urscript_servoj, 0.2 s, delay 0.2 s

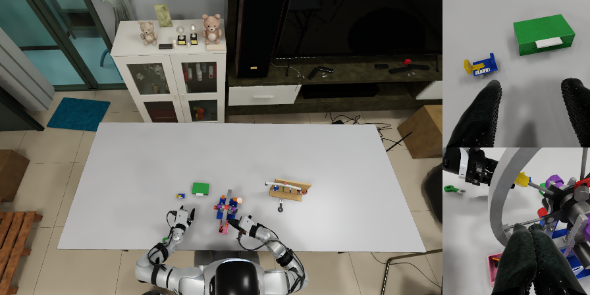R joints 4 -40 22 -37 31 33 24, 236 -5 124, 43 85 -30, 89 -46 0, 0. L joints -25 73 -80 -7 -68 -20 25, 311 200 59, 89 -20 -40, -25 -97 -7, 48. Camera 28 42 1169, 49 -1 -87, -1 -100 0
servoj([0.0688, -0.7003, 0.3922, -0.6422, 0.5428, 0.5703, 0.4149]) # right
rq_move(255) # right
servoj([-0.4428, 1.2667, -1.3943, -0.1238, -1.1893, -0.3535, 0.4338]) # left
rq_move(100) # left

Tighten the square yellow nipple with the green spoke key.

servoj([0.0779, -0.7147, 0.3632, -0.6467, 0.5636, 0.5543, 0.4389]) # right
servoj([-0.3903, 1.5823, -1.4383, -0.1906, -1.2104, -0.3819, 0.0879]) # left
rq_move(111) # left
